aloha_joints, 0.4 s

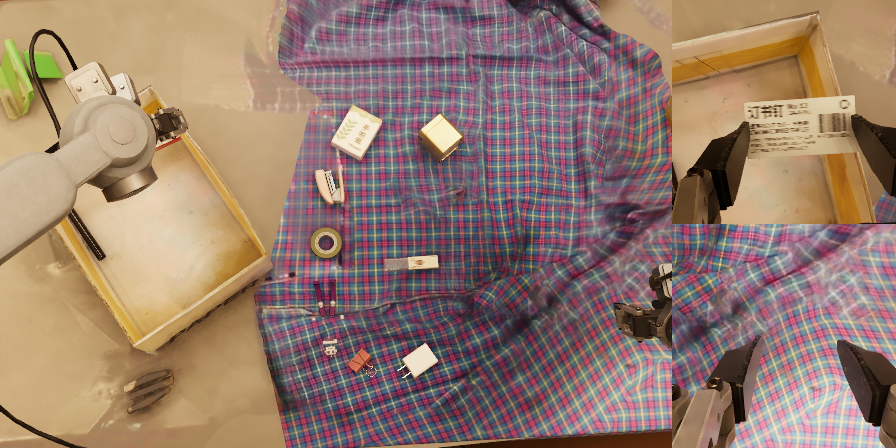R joints 20 -9 -97 123 94 -26 25, 283 -375 151, 31 3 -95, 8 -100 0, 52. L joints -4 -36 62 -96 -137 10 -58, 524 279 161, 32 6 -95, 41 -91 8, 64. Camera 146 28 1238, 23 0 -97, -1 -100 0
[-0.078, -0.620, 1.086, -1.680, -2.387, 0.173, -1.017, 0.64, 0.342, -0.151, -1.690, 2.154, 1.632, -0.449, 0.442, 0.52]

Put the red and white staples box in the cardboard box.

[-0.013, -0.634, 1.050, -1.549, -2.385, 0.149, -0.963, 0.57, 0.342, -0.151, -1.690, 2.154, 1.632, -0.449, 0.442, 0.51]
